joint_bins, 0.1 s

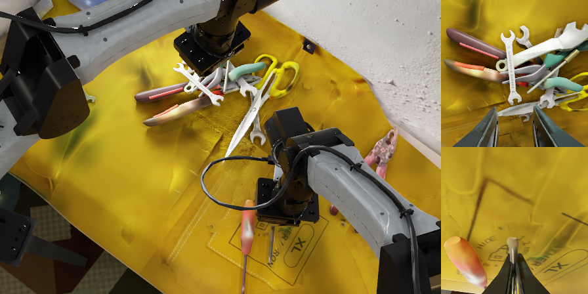R joints 34 99 52 -57 -5 21, 170 -176 18, -24 -5 -97, 21 -98 0, 5. L joints -38 135 135 -90 1 -98, 355 25 129, -1 -2 -100, 86 -51 0, 34. Camera 2 -3 845, 30 -5 -95, 30 -94 14

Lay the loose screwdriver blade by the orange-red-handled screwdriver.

128 128 128 126 128 127 0 128 128 128 128 128 128 87
